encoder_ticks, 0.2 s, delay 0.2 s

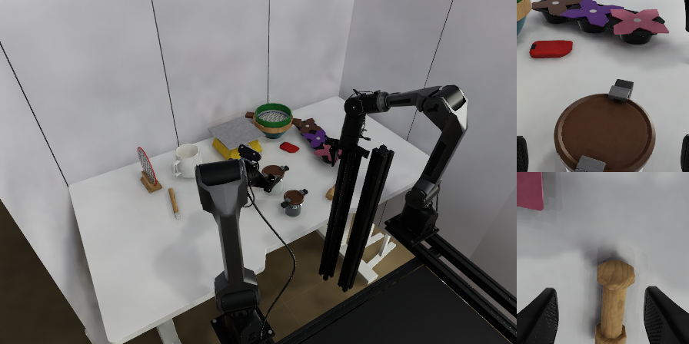R joints 11 89 -55 7 61 70, 251 -231 67, -4 12 -99, -88 -48 -3, 49. L joints -20 102 -48 78 -45 -43, 326 24 98, 28 -86 -42, -95 -31 0, 88. Camera -393 497 848, 64 -40 -66, -53 -85 0
2176,3056,1427,2132,2743,2842,49,1823,3205,1498,2936,1531,1560,88

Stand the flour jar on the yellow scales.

2165,3050,1439,2138,2757,2864,49,1823,3205,1498,2936,1531,1560,88
